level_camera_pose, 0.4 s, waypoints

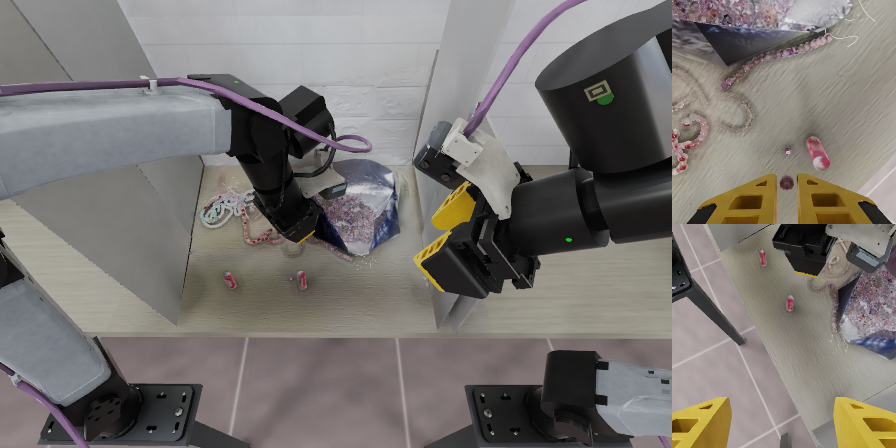R 96 265 191, -60 74 32, 47 0 88, 48. L -66 431 331, 16 98 9, 62 -3 -79, 6. Camera 549, -1 78 62, 100 1 0
R524566298440574532547500588048 L484608333516598509562497421006

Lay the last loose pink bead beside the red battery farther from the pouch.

R524566298440574532547500588049 L473607326505597524594503466002
